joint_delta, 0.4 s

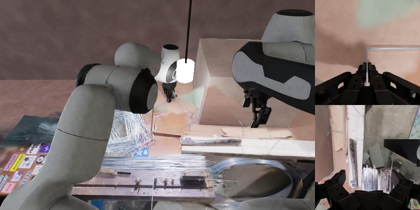R joints -1 -41 0 -153 -1 113 45, 335 -257 313, 3 -2 -100, -100 1 -3, 85. L joints -20 50 1 -78 2 130 -6, 704 4 55, 5 1 -100, -87 -50 -5, 4. Camera -122 22 792, 73 4 -69, 3 -100 -3

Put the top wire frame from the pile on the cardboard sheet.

L491506510509502493496523
